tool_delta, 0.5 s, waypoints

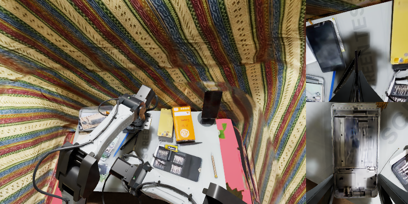R -74 811 124, -10 97 23, 83 -5 55, 66. L -75 773 333, 1 99 16, 97 2 -23, 5. Camera 847, -2 87 50, 100 3 0

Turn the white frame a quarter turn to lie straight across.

R510502481521510446489 L497523504494496523495
